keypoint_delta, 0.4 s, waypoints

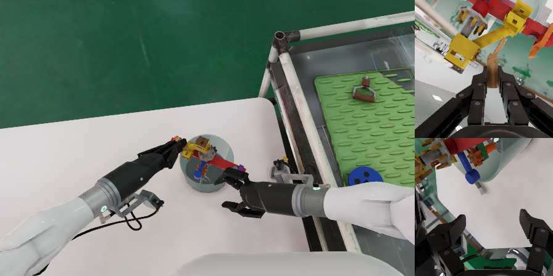R 34 850 212, -71 66 24, 40 66 -64, 70. L -70 813 340, 60 43 67, -77 53 35, 13. Camera 1037, 0 92 40, 100 0 0

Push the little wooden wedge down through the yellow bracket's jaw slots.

R499500500499496503502502497 L501515499509494494489508503
